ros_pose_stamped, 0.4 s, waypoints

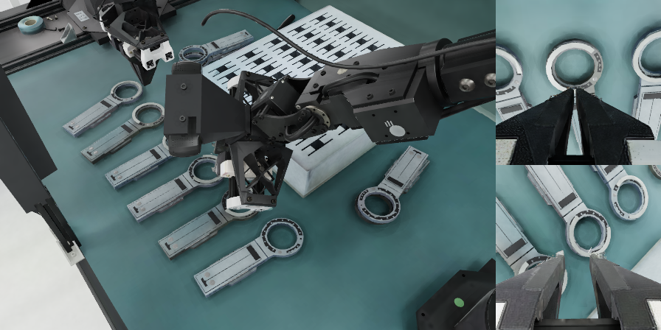R -117 -90 105, -17 59 -79, 56 72 41, 16. L -101 143 82, 0 -7 -100, -2 -100 7, 0. Camera -301 -386 510, 39 51 -77, 79 -62 -1
right_pose: {position: {x: -0.1174, y: -0.0900, z: 0.1046}, orientation: {x: -0.256, y: -0.910, z: -0.276, w: 0.173}}
right_gripper: {position: 0.0164}
left_pose: {position: {x: -0.1014, y: 0.1429, z: 0.0821}, orientation: {x: 0.999, y: -0.008, z: 0.002, w: 0.037}}
left_gripper: {position: 0.0000}

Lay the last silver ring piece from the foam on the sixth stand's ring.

right_pose: {position: {x: -0.0378, y: -0.0863, z: 0.1193}, orientation: {x: -0.485, y: -0.734, z: -0.358, w: 0.312}}
right_gripper: {position: 0.0157}
left_pose: {position: {x: -0.1058, y: 0.1566, z: 0.0807}, orientation: {x: 0.999, y: -0.010, z: 0.001, w: 0.032}}
